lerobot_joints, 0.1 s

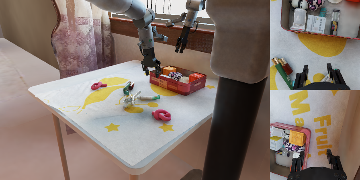R joints 73 60 -86 -78 107 68 -9, 468 -310 142, 10 26 -96, 20 -95 -23, 56. L joints -78 26 102 -95 -66 57 -13, 377 2 93, 4 -28 -96, -98 -21 2, 47. Camera -225 623 384, 70 -60 -40, -65 -76 0
{"right_j1.pos": 72.6, "right_j2.pos": 60.5, "right_j3.pos": -86.1, "right_j4.pos": -77.7, "right_j5.pos": 107.2, "right_j6.pos": 68.1, "right_j7.pos": -8.8, "right_grip.pos": 77, "left_j1.pos": -77.7, "left_j2.pos": 26.3, "left_j3.pos": 101.8, "left_j4.pos": -94.8, "left_j5.pos": -65.7, "left_j6.pos": 57.3, "left_j7.pos": -13.1, "left_grip.pos": 65}

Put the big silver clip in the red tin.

{"right_j1.pos": 72.6, "right_j2.pos": 60.5, "right_j3.pos": -86.1, "right_j4.pos": -77.7, "right_j5.pos": 107.2, "right_j6.pos": 68.1, "right_j7.pos": -8.8, "right_grip.pos": 78, "left_j1.pos": -76.5, "left_j2.pos": 34.4, "left_j3.pos": 101.2, "left_j4.pos": -100.5, "left_j5.pos": -66.5, "left_j6.pos": 56.0, "left_j7.pos": -10.8, "left_grip.pos": 64}
